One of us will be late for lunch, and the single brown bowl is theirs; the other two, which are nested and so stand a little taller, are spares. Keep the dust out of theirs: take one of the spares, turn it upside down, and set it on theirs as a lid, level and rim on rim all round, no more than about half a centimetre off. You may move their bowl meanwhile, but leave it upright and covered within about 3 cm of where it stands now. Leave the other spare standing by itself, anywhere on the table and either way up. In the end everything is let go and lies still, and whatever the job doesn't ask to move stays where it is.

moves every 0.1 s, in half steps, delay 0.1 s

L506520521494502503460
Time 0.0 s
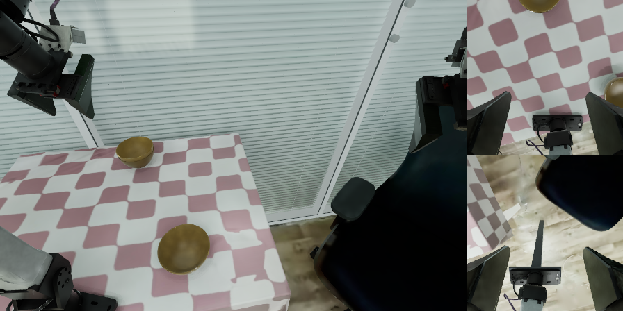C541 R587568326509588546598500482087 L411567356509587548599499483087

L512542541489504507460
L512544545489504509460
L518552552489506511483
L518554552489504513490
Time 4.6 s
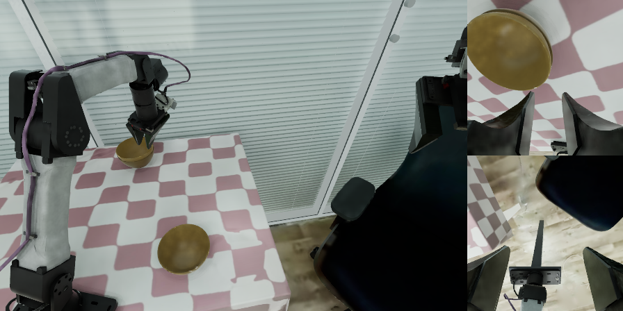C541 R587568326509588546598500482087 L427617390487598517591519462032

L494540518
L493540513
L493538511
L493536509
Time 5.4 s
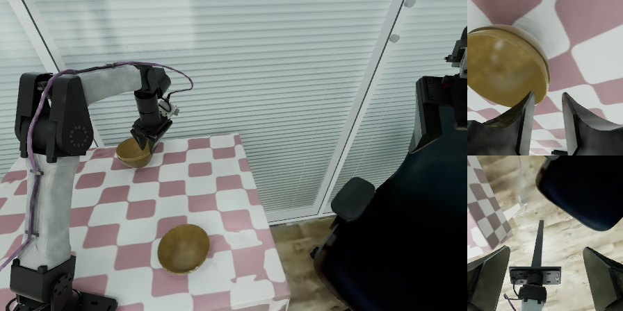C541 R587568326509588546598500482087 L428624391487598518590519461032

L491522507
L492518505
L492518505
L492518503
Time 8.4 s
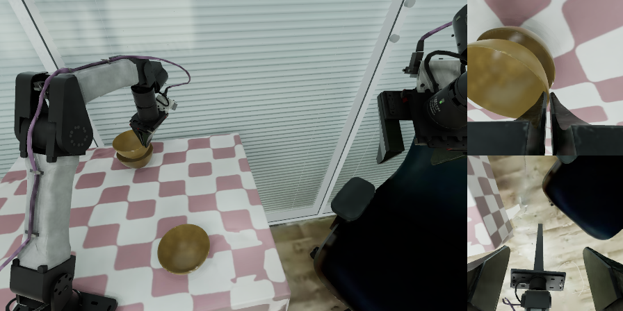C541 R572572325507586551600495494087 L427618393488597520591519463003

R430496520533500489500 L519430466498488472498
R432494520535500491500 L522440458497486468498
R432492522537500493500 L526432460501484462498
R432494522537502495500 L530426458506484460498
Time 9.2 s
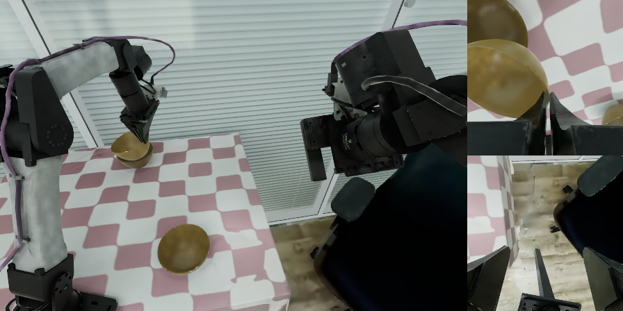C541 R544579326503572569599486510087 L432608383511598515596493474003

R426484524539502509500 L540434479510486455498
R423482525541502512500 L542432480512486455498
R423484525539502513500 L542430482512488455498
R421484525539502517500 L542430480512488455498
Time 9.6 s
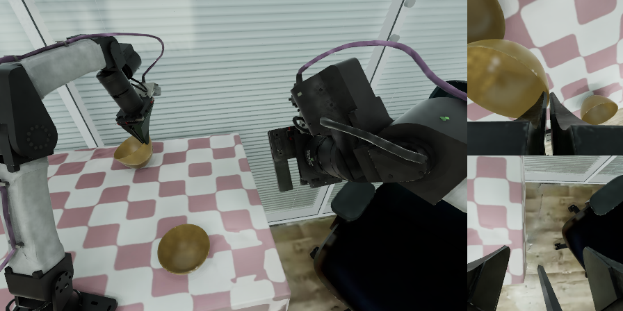C541 R530582327497563578598486515087 L435605378526595514595477481003

R417484525538500519500 L544428480512488453498
R416486525536500519500 L542428480512488453498
R412490524534498521500 L544426480510490453498
R409490526532498525500 L544424482510490451498
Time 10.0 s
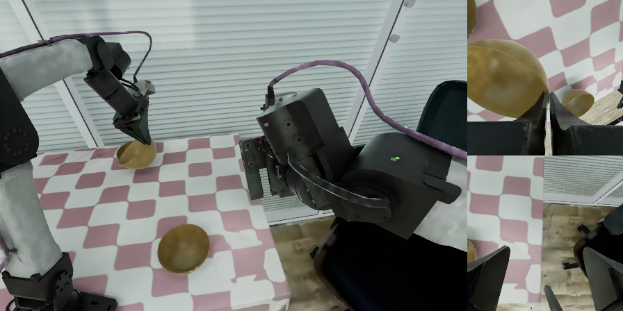C541 R517584328489551585597488520087 L439601373541590515591461488003

R414488525532498527500 L544426482510492453498
R412486522530496529500 L544424478508492451498
R408484520529496531500 L546422476509492449498
R414482519528496529500 L544422476510494451498
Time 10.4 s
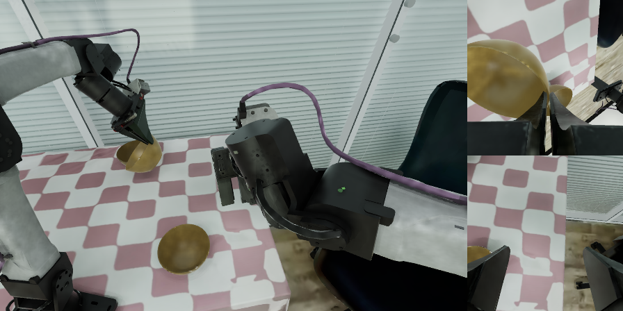C541 R503587330480541589597494524087 L443597368555582516583445494003

R412484518525494530500 L544420476508496451498
R412484516525494530500 L544416476509496449498
R418482515524494528500 L542418478508496451498
R415484513523492530500 L540418473506498450498
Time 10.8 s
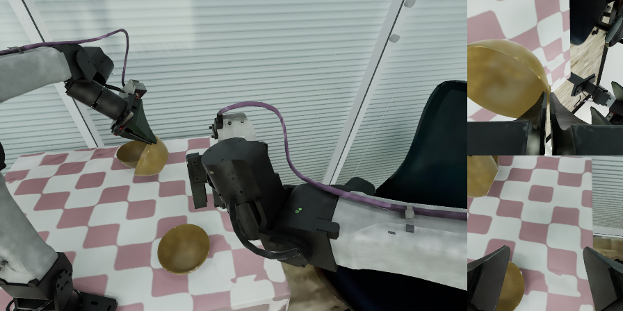C541 R489590331471531591596503529087 L448593363569571516572431499003

R419482511521492530500 L540416475508500451498
R425482509519492530500 L538420475508502455498
R439480507516492525500 L532426481509502461498
R447478505514494523500 L527428484509502463498
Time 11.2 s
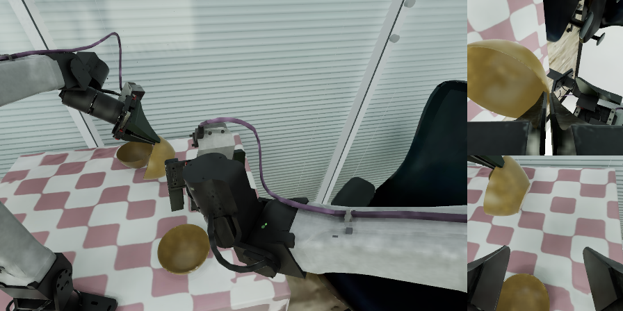C541 R478592332465521591593511534087 L452589359579559516560420502003

R452480502512492521500 L525430484509502465498
R454484500511492517500 L523432484509502469498
R458484498509492515500 L519432486511504471498
R462482499509492515500 L517434485512504473498
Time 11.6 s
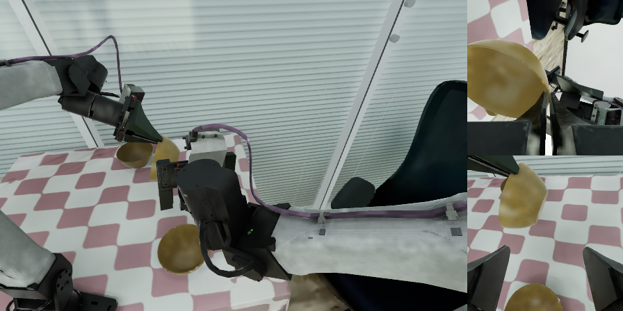C541 R473592333462516591592516536087 L454586357584552515551414505003

R464482497509492515500 L517438485512504475498
R464480497509492515500 L517440485510504475498
R462482497507492513500 L517440487510504475498
R466484497507492513500 L515442487512504477498
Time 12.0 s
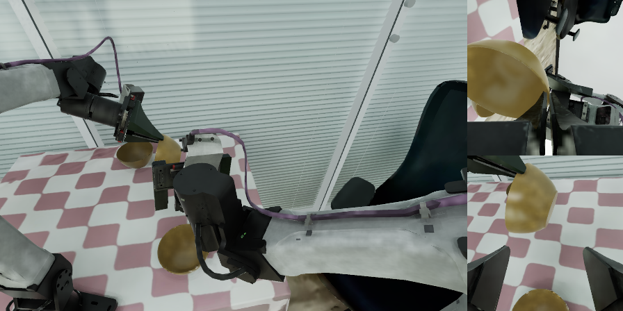C541 R470592334461513591591519537087 L456584356587547515546412506003

R470482495505492510500 L513444489512506481498
R474476496505494510500 L511444489514506483498
R478474496505494508500 L511446491513506485498
R478476496505494508500 L509448493513506485498
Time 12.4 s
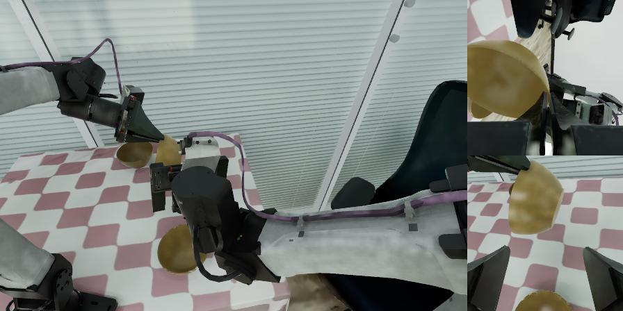C541 R468593334460512591591520538087 L456584355589544515544410507003

R480476496505494508500 L509448493513506485498
R480476496505494508500 L509448493513504485498
R482478496505496507500 L508452495513504487498
R486482499504496504500 L506462497511502491498
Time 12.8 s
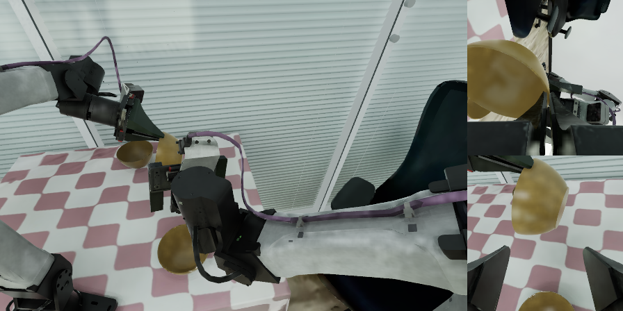C541 R467592333458510590590521539087 L457581354590541515541409504003

R492488501 L504478500507502495498
R498494502 L502490504
L500496504
L500500504
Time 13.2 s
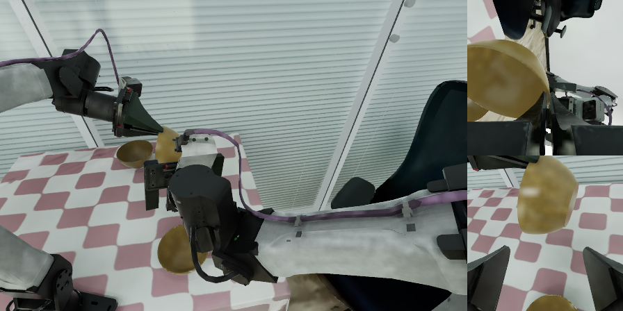C541 R466590333456508590588522541087 L458577354592537515537407501003

L500502504
L500504502
L500504502
L500506502
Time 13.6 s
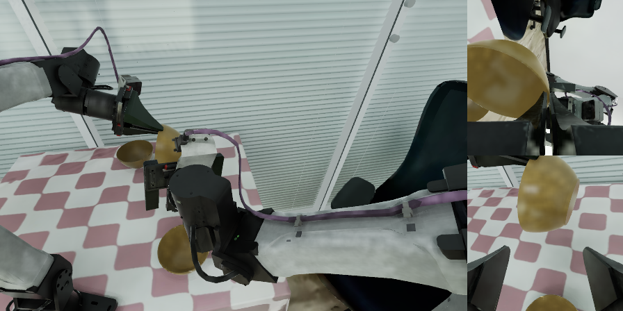C541 R465590333456508590588522541087 L458576354592537515537407500003

L500506502
L500506502
L500506502
L500506502
R495496516500498500491 L500506502
R488492527500496502491 L498506502
R485492531500496500494 L498504502
R489502531 L500504502
R490508525498496496500 L500504502
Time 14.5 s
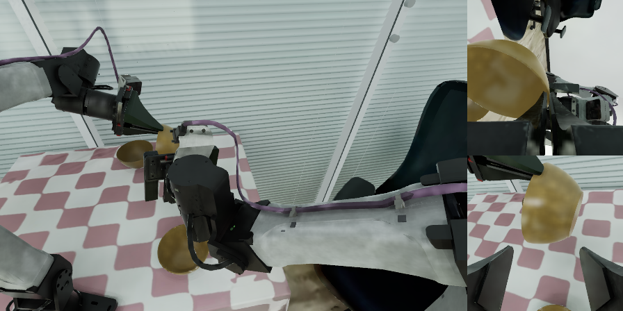C541 R463588337455506589587524542079 L458576354592536515537407500003

R490512519498496496500 L500504502
R493514515498496496500 L500504502
R493514515 L500504500
R493512515
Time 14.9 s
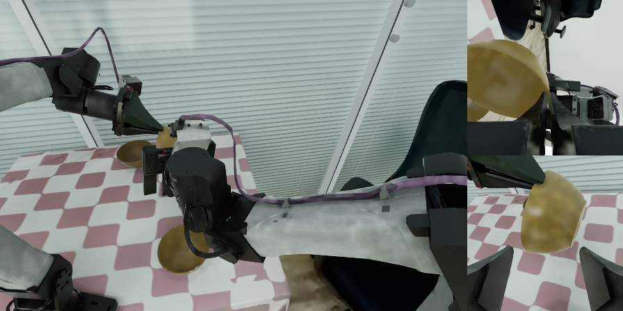C541 R462588340454506588587524544079 L458577354592537515537407500003

R492510517
R497508516
R499510510
R501510506
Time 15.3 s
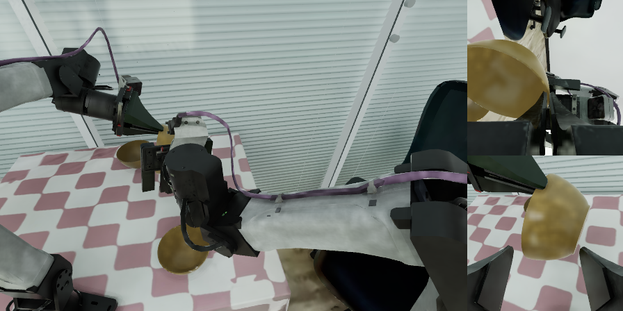C541 R460588342453506588586524544079 L458577354592537515537407500003

R502512504
R502512504
R504512504
R504510502
R502508502
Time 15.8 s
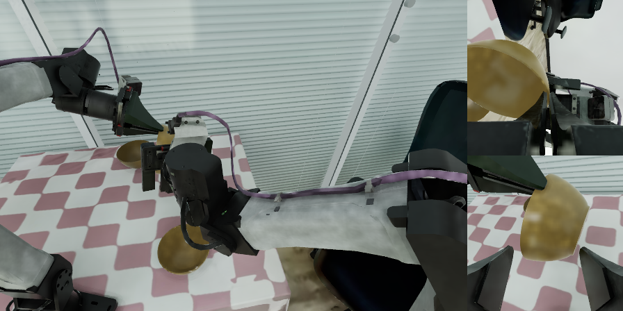C541 R460588342453506588586524544079 L458577354592537516537407500003

R502508500
R502506500
R502506500
R502504500
hold
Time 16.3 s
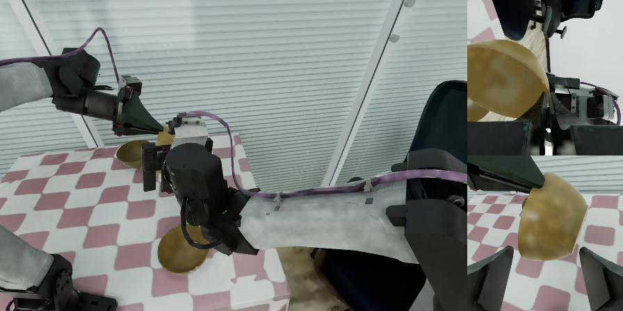C541 R460589343453507588587523544079 L458577354592537516537407500003

hold
hold
hold
R500500498500500500460
R500500498500500500460
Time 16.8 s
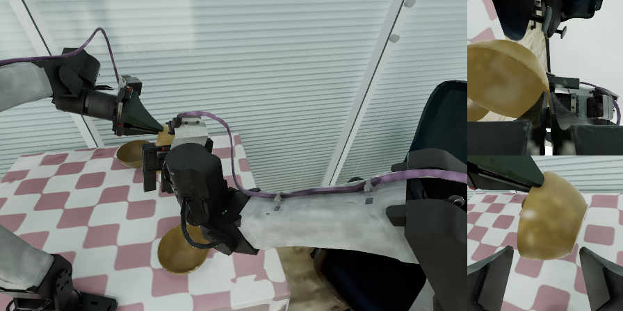C541 R460589343453507588587523544071 L458577354592537516537407500003

R500500500500500500460
R500500500500500500460
R500500498500500500460
R500500498500500500460
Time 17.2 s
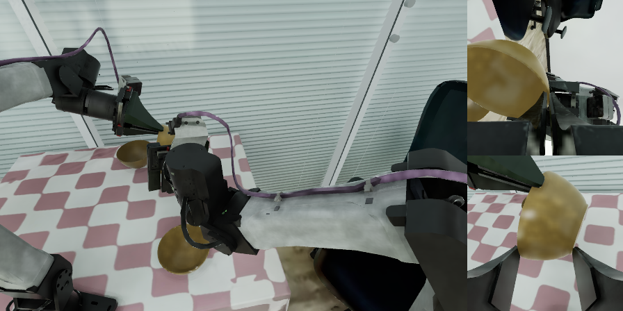C541 R460589343453507588587523544062 L458577354592537516537407500003

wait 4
L500500500500500500524
L500500500500500500524
L500500500500500500518
hold
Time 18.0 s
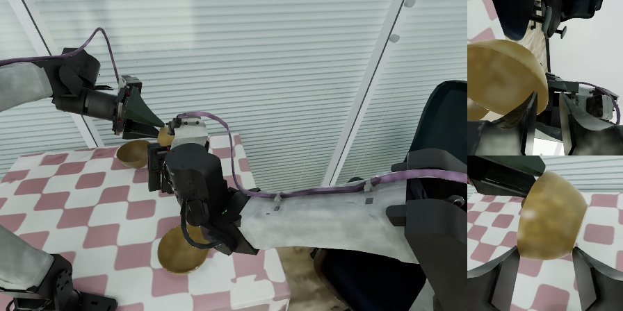C541 R460589343453508588587522544062 L458577354592537516537407500025

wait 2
R503506488503500486490 L472490496
R504516474505498470490 L445478491
R509524467508496457490 L420478499503494510500
R510526457508494451490 L413480506508490519500
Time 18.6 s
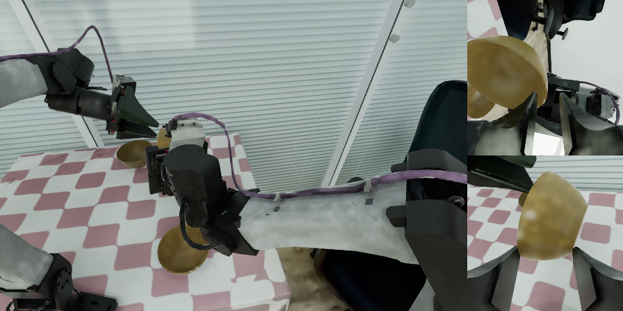C541 R460591341452511587588515546062 L452576355590539518539408501026

R513514469509498465490 L444490497507496515500
R521510472509498463490 L471500489501500512500
R527506470511500461490 L489504489497504508500
R529508462514498453490 L494502495
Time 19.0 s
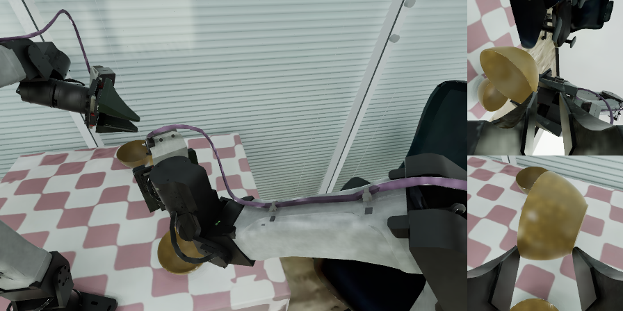C541 R459596336451518585586496551062 L444574355587543523544410498026

R530508458514496451490 L494498499
R532508461517494449490 L494498499
R533508463517494449490 L496498500
R535508463517494449490
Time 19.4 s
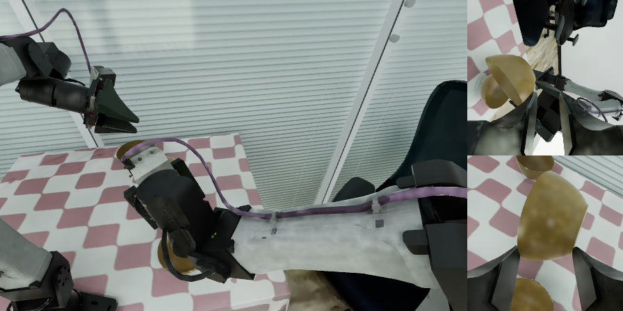C541 R460600330450525583579473555062 L444574355587544522546411498026

R535506463517494449490
R537504463519494449490
R539504465519494449490
R539504465521494448490
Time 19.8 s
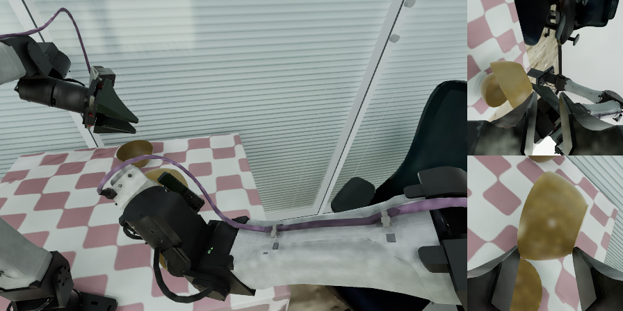C541 R462603323451531581565451558062 L443574355587545522546411498026

R539504467521492448490
R539502467521492450490
R541500467521492450490
R541498469522492450490
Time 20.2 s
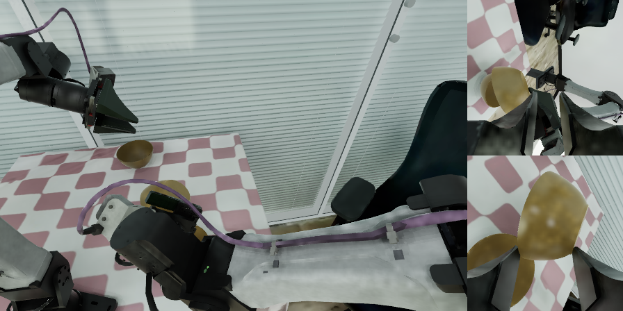C541 R464606317453537580546433558062 L443574355587545522546411498026

R541498469522490450490
R543498470522490450490
R543496472522490450490
R541494471524490450490
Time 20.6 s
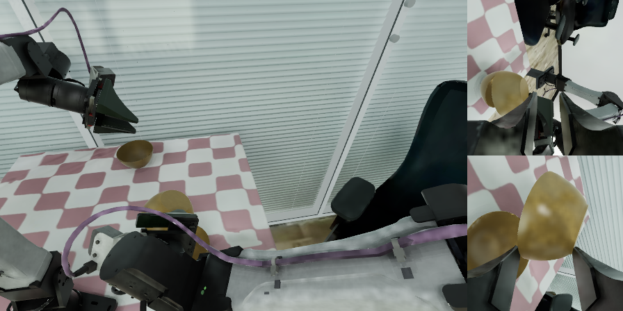C541 R466608312454542579523420556062 L443574355587545522546411498026

R540494473524488450490
R542496474526488450490
R542496476526488450490
R538490483521494464490
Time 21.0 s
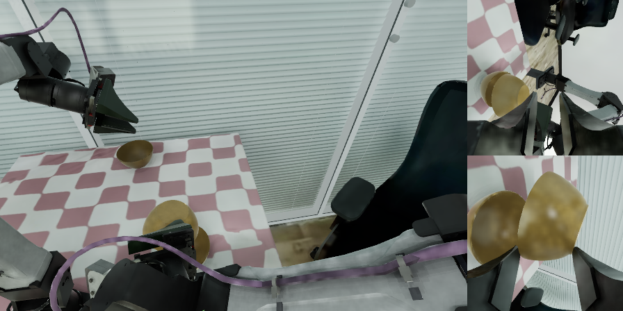C541 R468610307456545578498413549062 L443574355587545522546411498026

R533492493516500475490
R530496499514502483490
R530502499513504485490
R528506496511504487490
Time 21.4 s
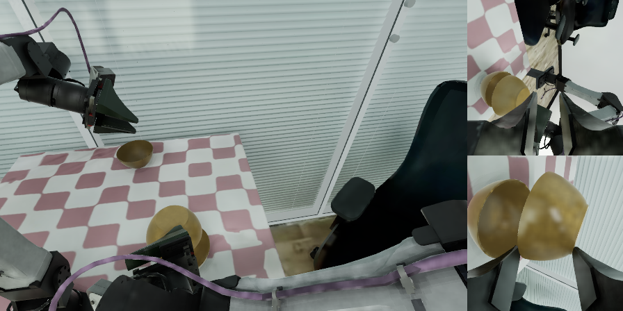C541 R469611305458546578485412544062 L443574355587545522546411498026

R522506496511504489490
R520508498511504491490
R520510500511504491490
R518506502509504493490
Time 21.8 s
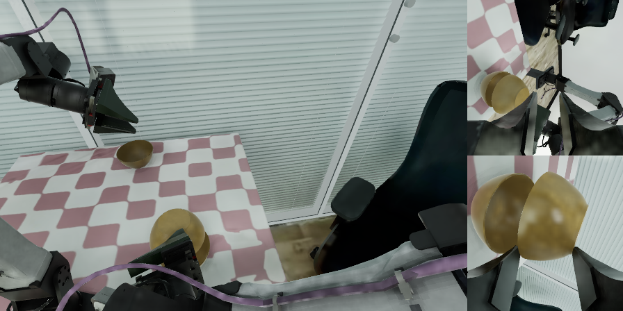C541 R471613304458547578480412542062 L443574355587545522546411498026

R514502501508504497490
R512500501508506499490
R512500503508506499490
R512498503508506499490
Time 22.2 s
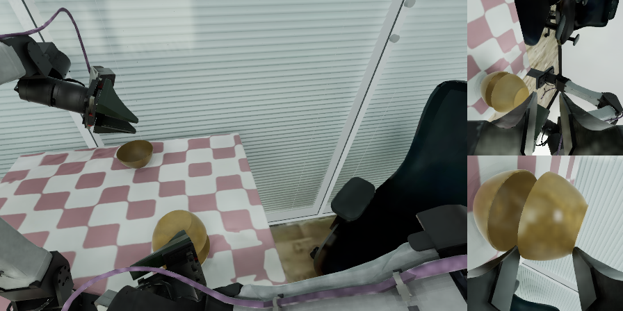C541 R471614303459547578478412542062 L443574355587545522546411498026

R512498503508506499490
R510500501506506499490
R506500501504504500490
R504500502
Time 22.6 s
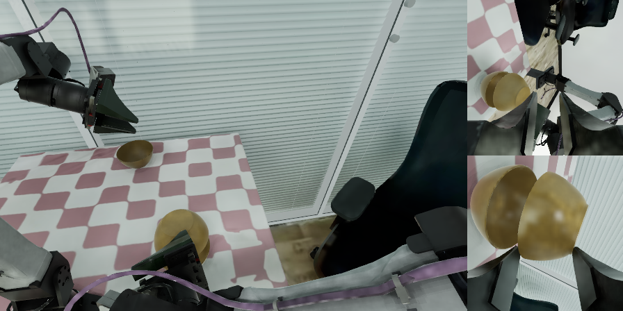C541 R472613304460545580478411540062 L443574355587545522546411498026

hold
hold
hold
hold
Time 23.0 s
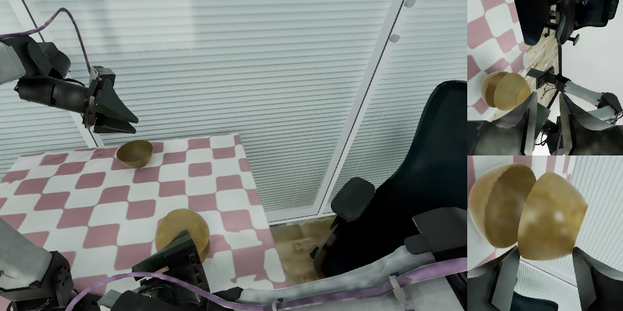C541 R473613304461544581479410539062 L443574355587545522546411498026

R501512494
R501522488500498498490
R501528484
R499524484
R499512490
R499510494
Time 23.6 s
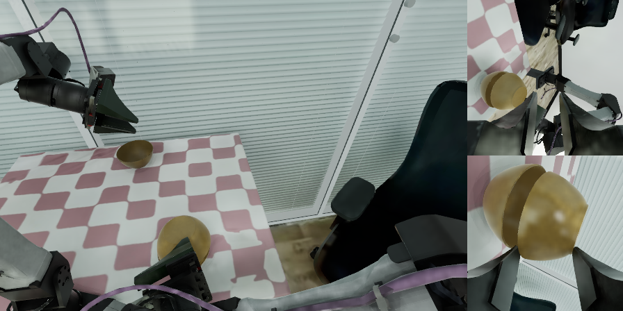C541 R473617302461545580476411538062 L443574355587545522546411498026

R498512496
R500518496
R498520496
R498514496
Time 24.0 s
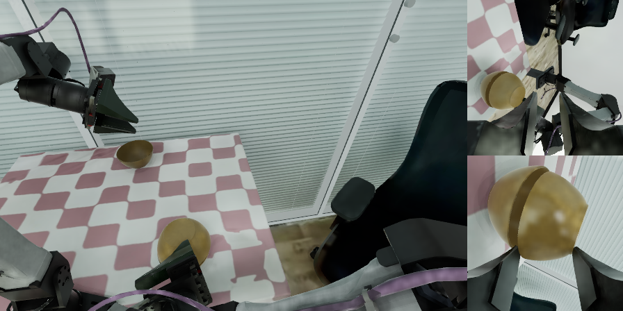C541 R473619301461545581476411538062 L443574355587545522546411498026

R498508496
R498502496
hold
hold
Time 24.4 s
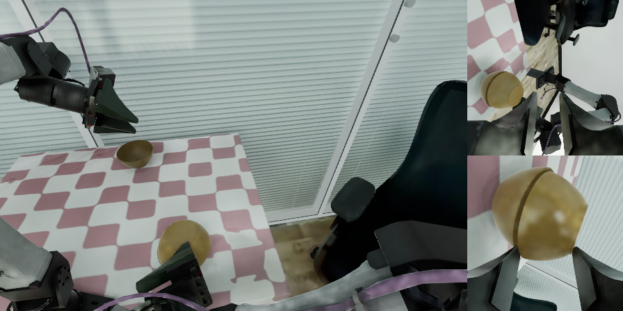C541 R473620301461545581476411538062 L443574355587545522546411498026

R500500498498502504514
R500500498498502504506
R503500494498500502505
R503500488
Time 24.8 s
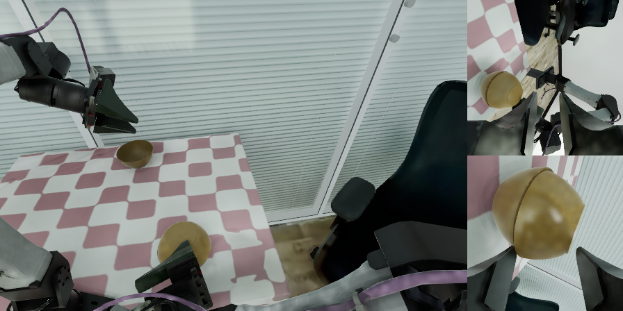C541 R473620301461544581477410538070 L443574355587545522546411498026

R505500486
R509500487
R511500493
R510498497
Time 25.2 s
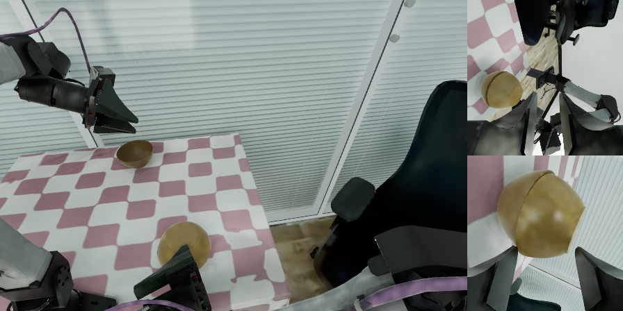C541 R473621299460544580478410538068 L443574355587545522546411498026

R508498499
R508496499
R508496499
R508498499
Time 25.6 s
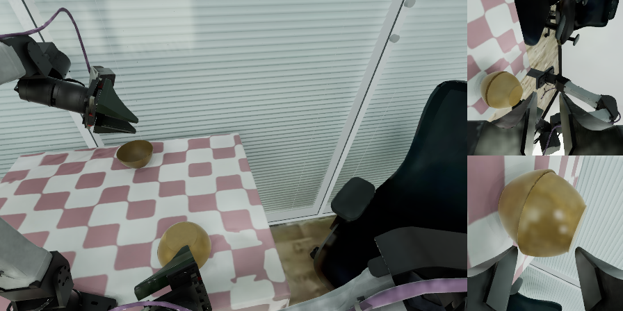C541 R473621299460544580479410538068 L443574355587545522546411498026

R508498499
R506496499
R504494500
R502494500
hold
